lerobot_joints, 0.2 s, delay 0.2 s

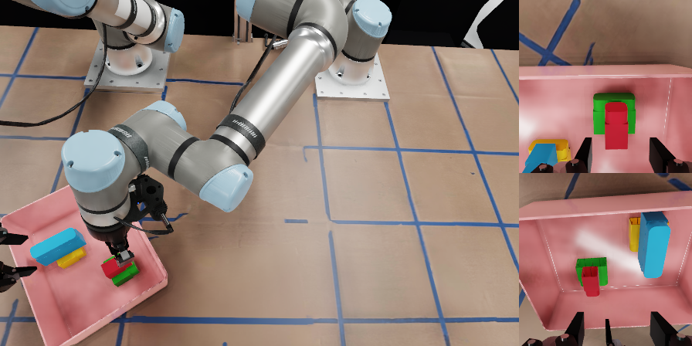R joints 71 -48 49 -68 -71 37, 706 -378 207, -26 43 -86, -86 -50 1, 59. L joints -124 -148 -36 -75 86 -158, 670 -250 130, 11 -17 -98, 83 56 0, 52. Camera 877 -5 825, -49 7 -87, 1 100 7
{"right_j1.pos": 71.4, "right_j2.pos": -47.8, "right_j3.pos": 49.2, "right_j4.pos": -68.4, "right_j5.pos": -70.9, "right_j6.pos": 37.1, "right_grip.pos": 68, "left_j1.pos": -123.6, "left_j2.pos": -148.2, "left_j3.pos": -36.2, "left_j4.pos": -74.6, "left_j5.pos": 85.9, "left_j6.pos": -157.6, "left_grip.pos": 59}

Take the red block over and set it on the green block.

{"right_j1.pos": 71.4, "right_j2.pos": -47.8, "right_j3.pos": 49.2, "right_j4.pos": -68.4, "right_j5.pos": -70.9, "right_j6.pos": 37.1, "right_grip.pos": 69, "left_j1.pos": -123.3, "left_j2.pos": -145.1, "left_j3.pos": -30.5, "left_j4.pos": -83.1, "left_j5.pos": 85.8, "left_j6.pos": -157.3, "left_grip.pos": 59}
